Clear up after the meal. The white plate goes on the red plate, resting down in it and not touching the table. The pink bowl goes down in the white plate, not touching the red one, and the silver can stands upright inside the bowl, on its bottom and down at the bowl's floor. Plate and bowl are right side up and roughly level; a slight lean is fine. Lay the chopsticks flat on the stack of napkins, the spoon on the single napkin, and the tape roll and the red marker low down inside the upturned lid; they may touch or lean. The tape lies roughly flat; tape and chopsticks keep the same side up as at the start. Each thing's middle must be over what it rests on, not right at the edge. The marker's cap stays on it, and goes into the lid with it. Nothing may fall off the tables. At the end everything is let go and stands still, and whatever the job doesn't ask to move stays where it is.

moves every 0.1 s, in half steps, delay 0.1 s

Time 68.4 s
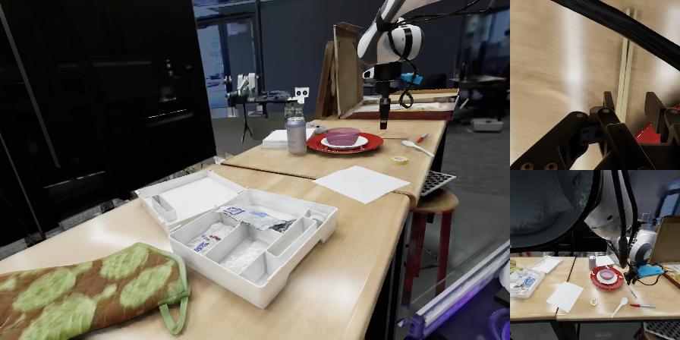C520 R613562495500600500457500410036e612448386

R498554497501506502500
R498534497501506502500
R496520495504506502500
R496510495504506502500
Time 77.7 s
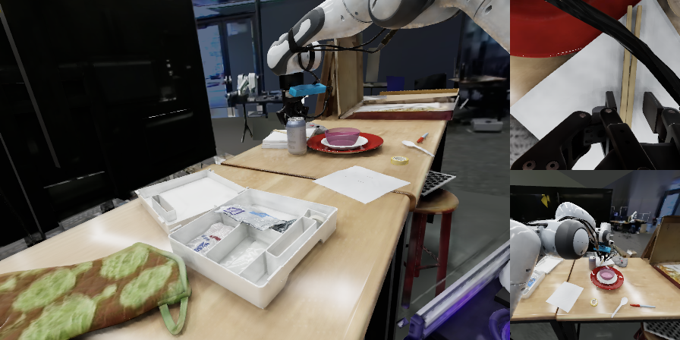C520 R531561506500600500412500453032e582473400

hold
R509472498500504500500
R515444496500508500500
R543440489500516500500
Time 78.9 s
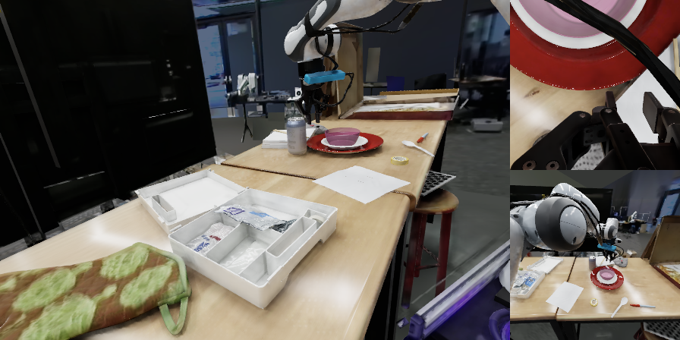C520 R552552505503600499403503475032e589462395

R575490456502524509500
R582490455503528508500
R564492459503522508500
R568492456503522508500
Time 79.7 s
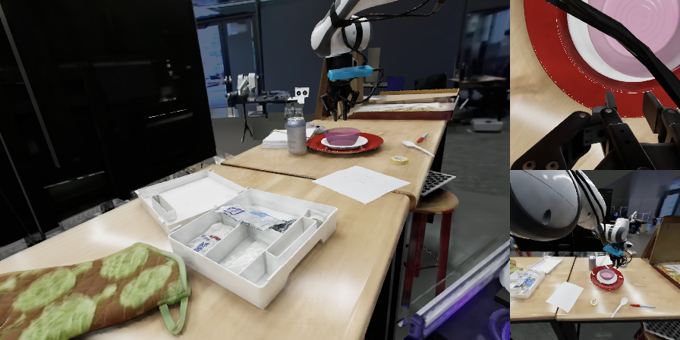C520 R576551500503600498400503499032e597453388

R569498461503524508500
R577498459505528506500
R560498463505522506500
R563498463505522506500
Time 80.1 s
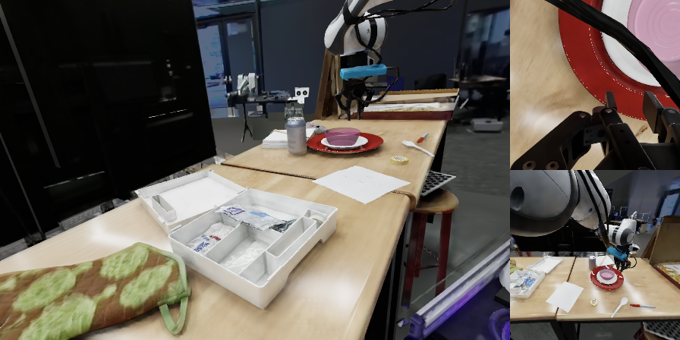C520 R588551497503600498401504512032e600450385

R566500460505524506500
R576502460505528506500
R558502464505522506500
R561502464505522506500
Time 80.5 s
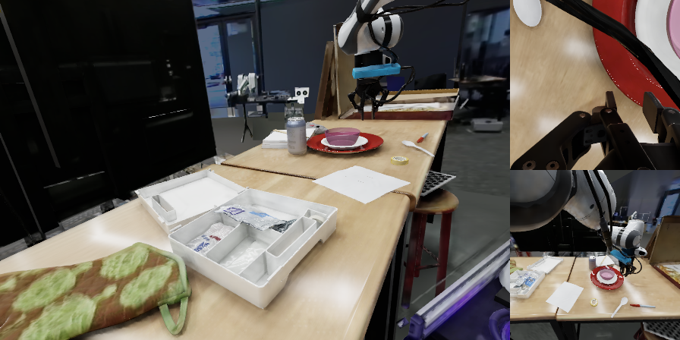C520 R599551495503600498403504524032e603447383

R563504463505524506500
R573506463505526506500
R556504468506520508500
R558506467506522508500
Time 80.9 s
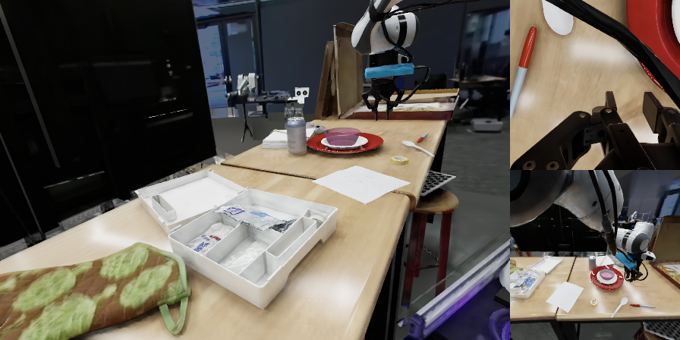C520 R611552492503600498407504536032e606446381

R562506466505524506500
R571508464505528506500
R555506469507520505500
R558508470507522505500
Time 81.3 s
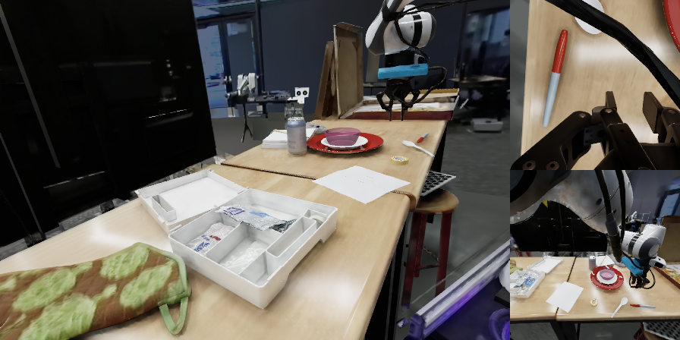C520 R622553489503600497412504547032e609445380

R555508469507522505500
R555508469507522505500
R552506472507520505500
R531504475507514505500
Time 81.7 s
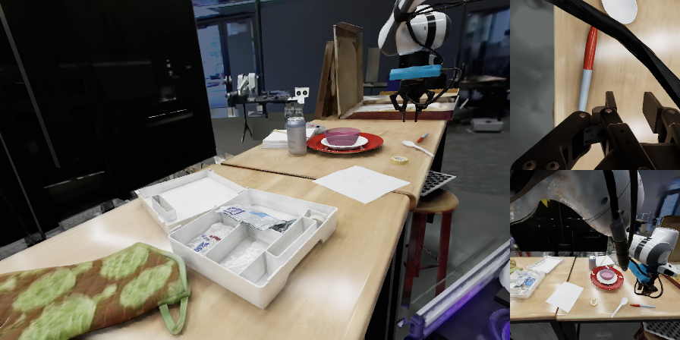C520 R633555487503600497418504557032e611444379

R521502478507512505500
R515502480507510505500
R513502482507510505500
R513502482507508505500
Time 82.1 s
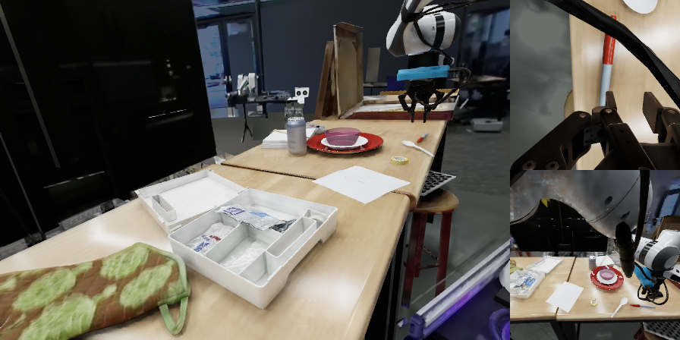C520 R639556485503600497422504562032e613444379

R512500483507508505500
R510500484507508505500
R509500485507506505500
R508502484507506505500
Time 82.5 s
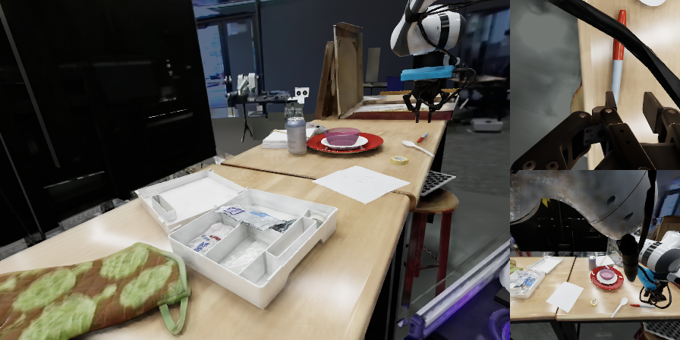C520 R642556484503600497424504565032e614444379

R503502485507504505500
R499500486507504505500
R493500488507502505500
R491498489507500505500
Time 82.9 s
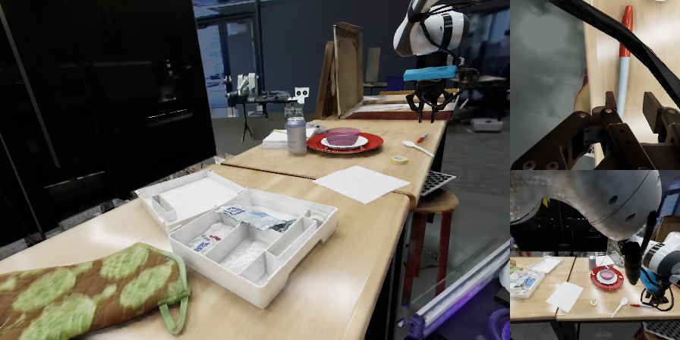C520 R644556484502600497426503567032e614444379

R491498489507500505500
R491498489507500505500
R490498487504500505500
R491498489
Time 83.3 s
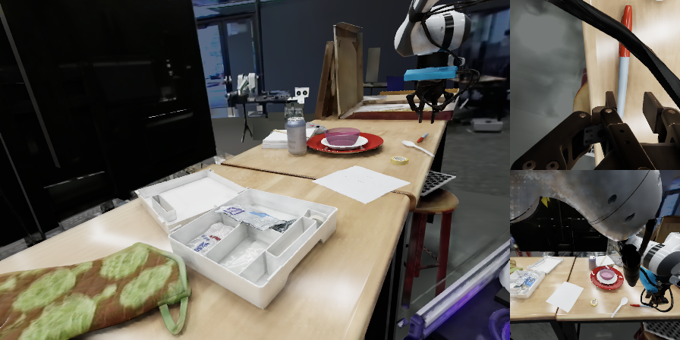C520 R644557483501600499426502568032e614443378

R492498493
R496500498
hold
R501502504
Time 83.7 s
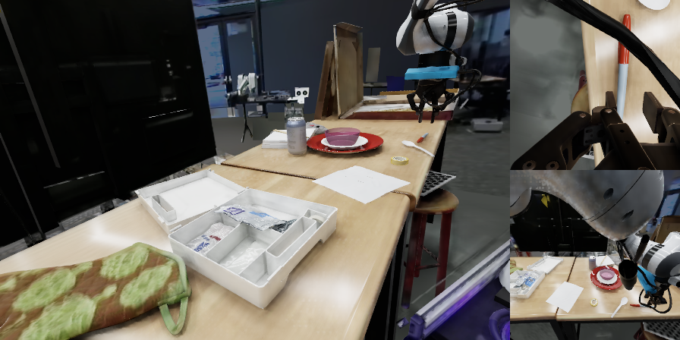C520 R643556482500600500426500568032e615442376

R502504503
R502502503
R504502505
R504502505
R504502505
R502502503
R502502503
R501502504
R501502504
R501502504
R501502504
hold
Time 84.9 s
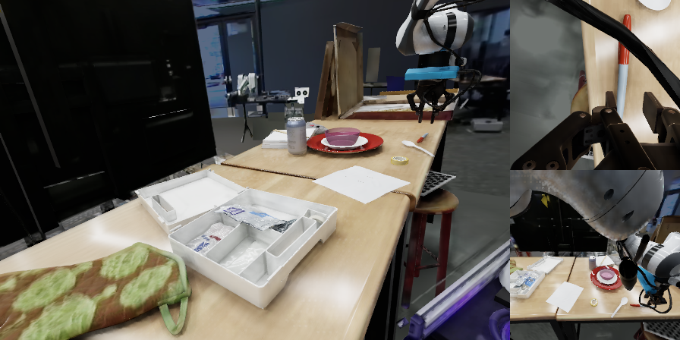C520 R643556482500600500426500567032e615442377

hold
hold
hold
hold
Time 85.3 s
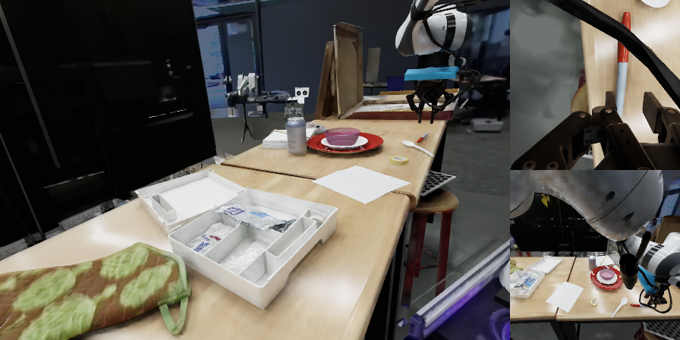C520 R643557483500600500426500567032e615443377

hold
R495520494
R490540490
R493560491
R494572492
R495566494
R498556497
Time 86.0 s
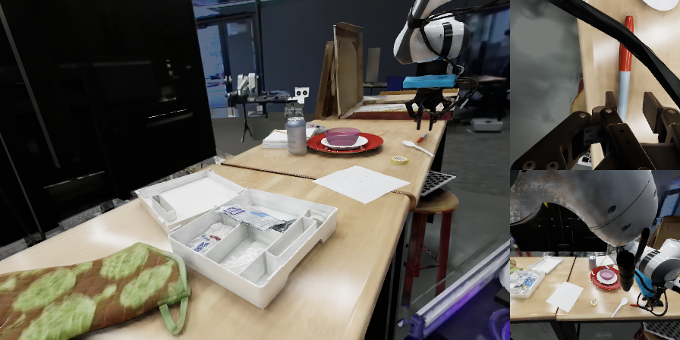C520 R642564482500600499426501567032e614444380

R498536497
R499522498
R499514496
R499510496
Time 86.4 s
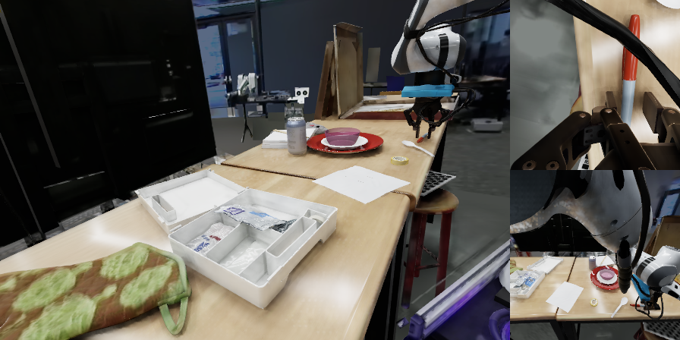C520 R642570482500600498426501567032e613447383

R499508496503500500468
R498506494503500500468
R498506494503500500472
R498504494503500500483
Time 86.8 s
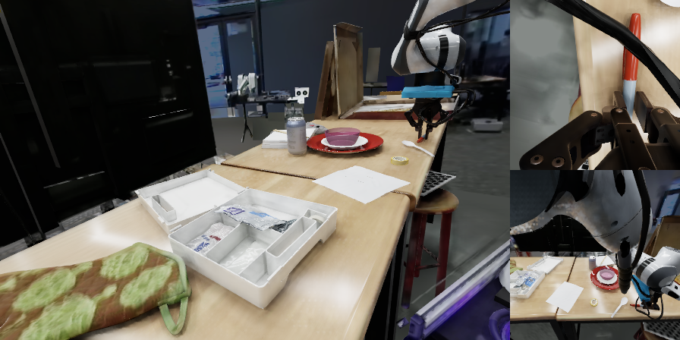C520 R642570482500600498426501567014e613447384

R498504494503500500490
R498504494503500500490
R498504494503500500490
R498504494
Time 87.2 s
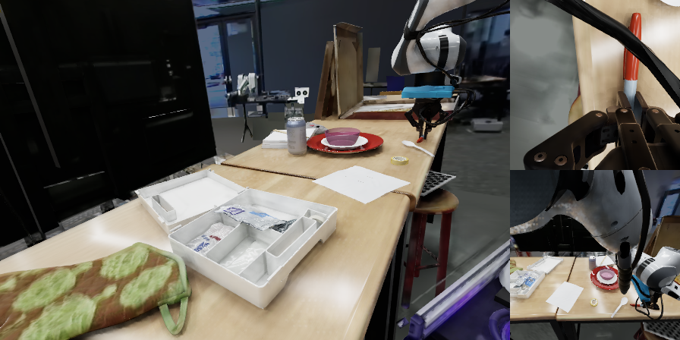C520 R642570482500600499426501567010e613447383

R498504494
R498504494
R498504494
R497480492
R497456492
R497434492
R498412491
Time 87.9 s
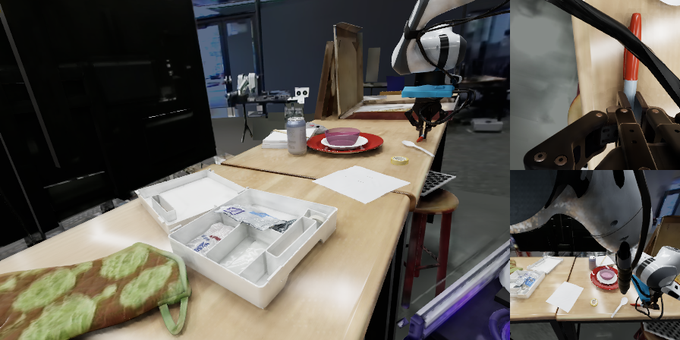C520 R642569483500600500426500567010e613446383

R499424486
R500444484
R502468483
R505484483495504497490
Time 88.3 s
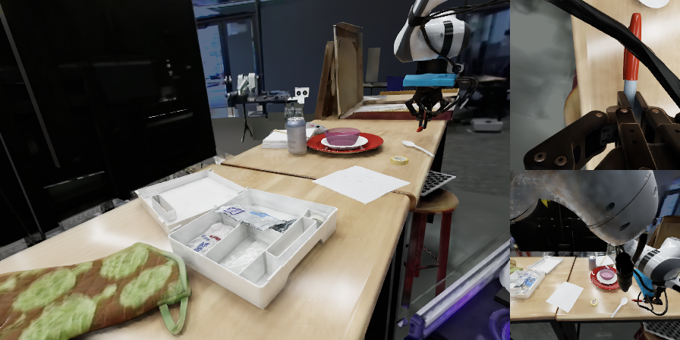C520 R641560484499600502425497566010e615443378

R505490483495504497490
R505490483495504497490
R503488488495504497490
R498488491
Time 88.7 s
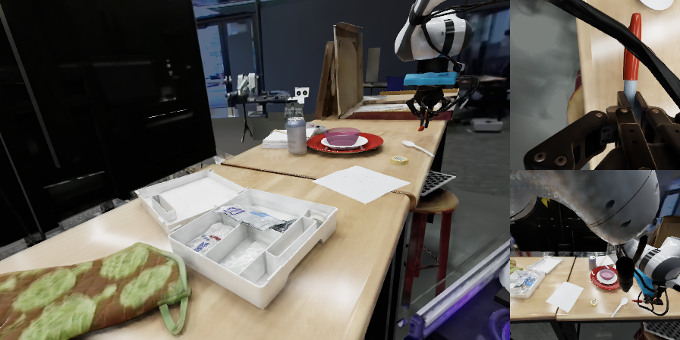C520 R642560482500600501426499567010e615443378

R496490495
R496494501
hold
hold
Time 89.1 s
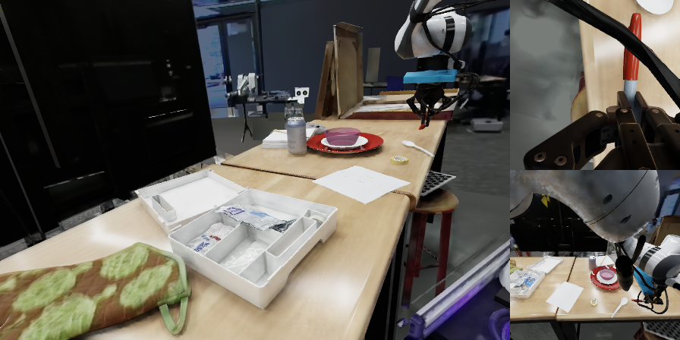C520 R642558481500600500426500568010e615443377

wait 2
R473500488500494500490
R446498477500488500490
R444498475501488502490
R431494465501486502490
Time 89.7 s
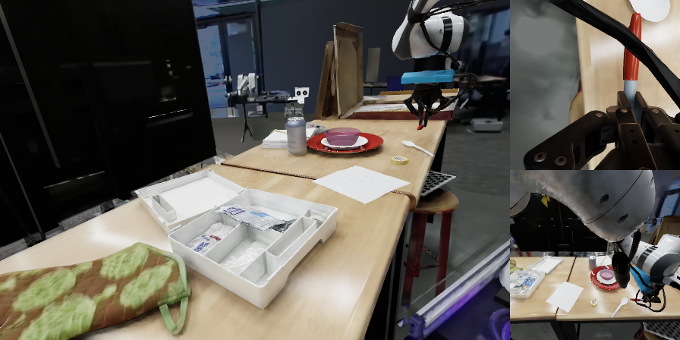C520 R638559481501600499424501565010e614442376

R425492460504486502490
R415490455504484502490
R430492464504486502490
R427492463507486502490
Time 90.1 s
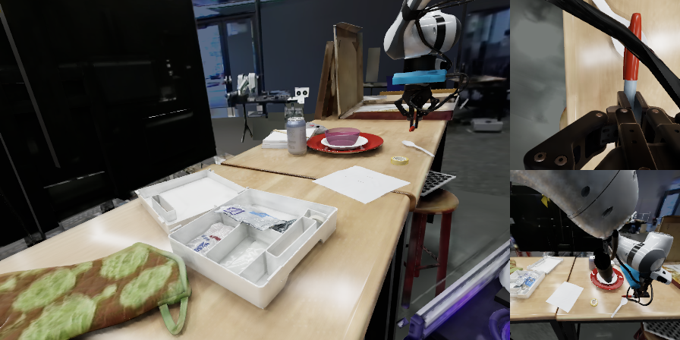C520 R628558475501600497420503560010e613440371

R426492465507484502490
R418492461507482502490
R431494468507486502490
R428492468507486502490
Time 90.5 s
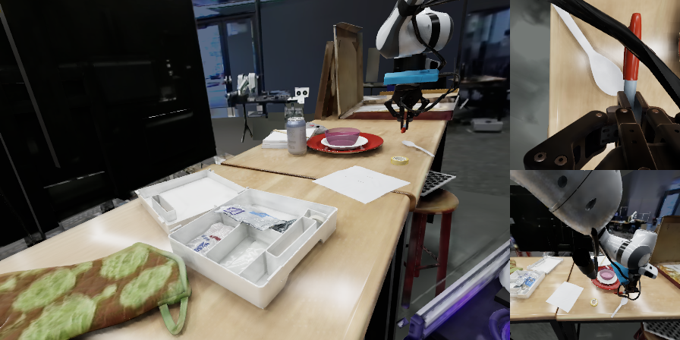C520 R617557470501600497415502553010e613438366

R424492466507484502490
R416492462507482502490
R431494471507486502490
R429494469507486502490
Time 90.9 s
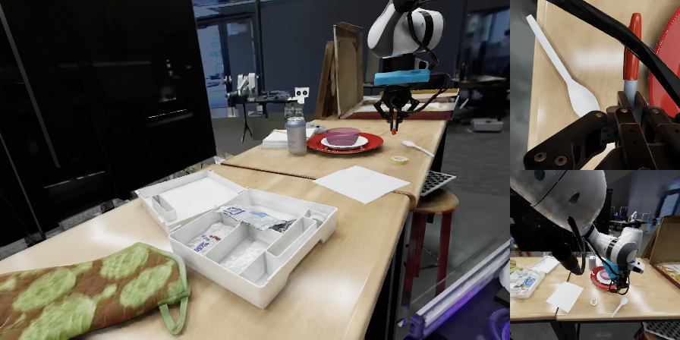C520 R606556465501600497411502546010e613436361

R428492468507486502490
R417492464507482502490
R431492471507486502490
R429492469507486502490
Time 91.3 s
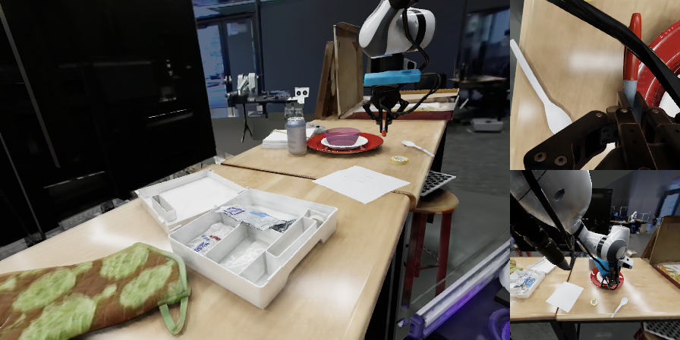C520 R595555460501600497408502539010e613435358

R427492469507484502490
R419492465507482502490
R432494472507486502490
R431494471505486503490
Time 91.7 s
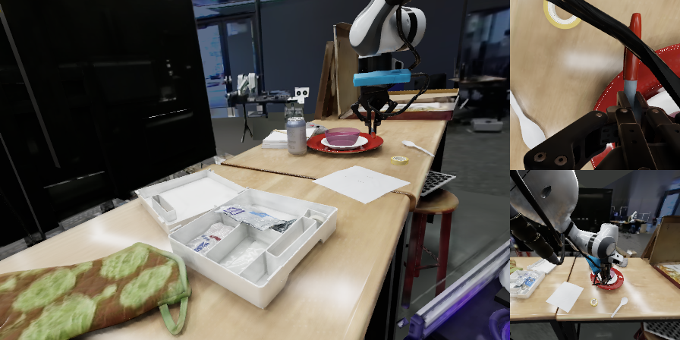C520 R584554455501600497405502531010e613434355

R428494470505486503490
R419492465505484503490
R432494472505486503490
R429494469505486503490
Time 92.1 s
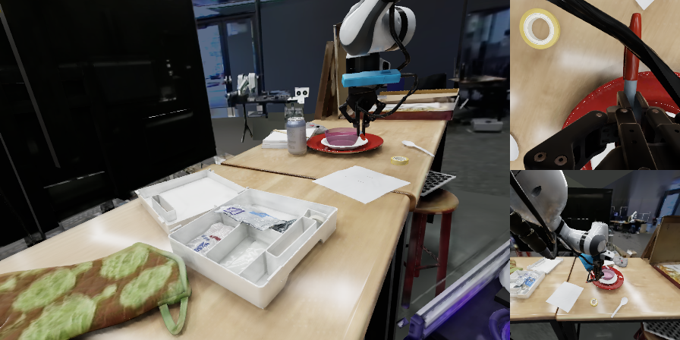C520 R573553450501600498403502523010e612434353

R425494467504484502490
R417494464504484502490
R432496470504486502490
R429496469504486502490
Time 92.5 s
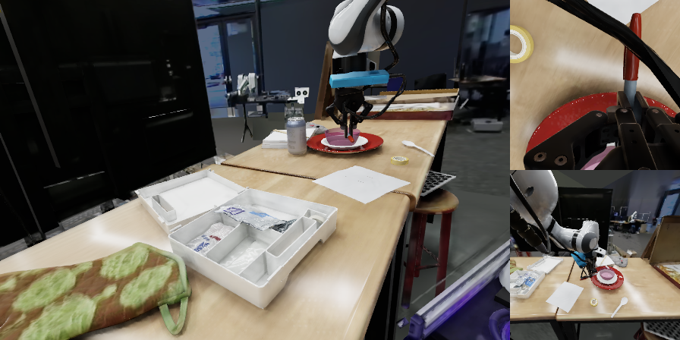C520 R562553445501600499401502515010e611434352

R428496468502486503490
R419496465502484503490
R432496472502486503490
R426496472502486503490
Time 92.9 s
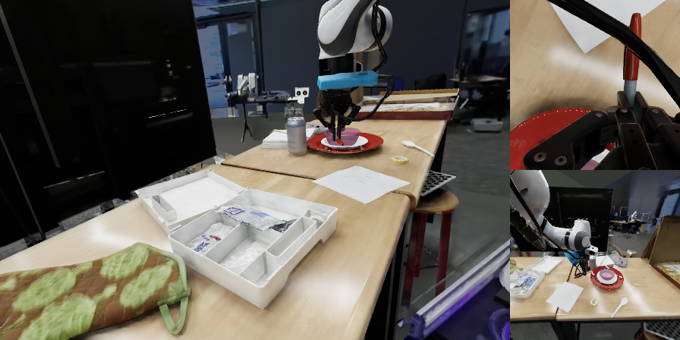C520 R552552440502600499400502507010e609434351

R420498474502486503490
R411498471502484503490
R423500480501488504490
R420504479500486503490
